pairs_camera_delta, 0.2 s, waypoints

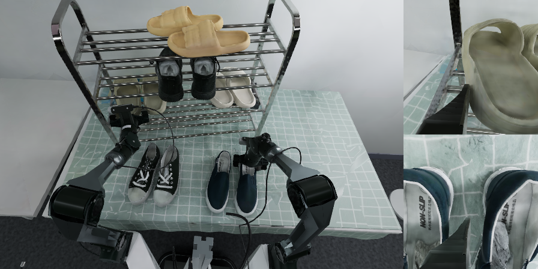R 197 142 946, -2 51 86, 99 10 -3, 87. L -289 -96 877, -21 -62 76, 98 -15 15, 92. Camera 907, 3 -57 -82

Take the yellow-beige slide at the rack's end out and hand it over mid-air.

R: position x=+3 y=-17 z=-36 rotation rx=+1.4 ry=+0.1 rz=-0.1 grip=+1 | L: position x=-3 y=-7 z=+6 rotation rx=+0.5 ry=+0.2 rz=-0.3 grip=+1
